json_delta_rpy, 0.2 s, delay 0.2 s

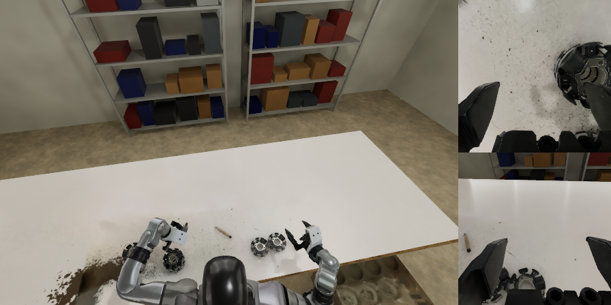R 236 -278 196, 88 37 -29, 37 -93 -5, 81. L 224 221 112, 1 -23 -97, -93 35 -10, 81. Camera -101 -18 992, 70 0 -72, -2 -100 -2

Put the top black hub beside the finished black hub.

{"left": {"position": {"x": 0.0, "y": 0.0, "z": -0.7}, "rotation": {"roll": 0.0, "pitch": -0.1, "yaw": -0.4}}}
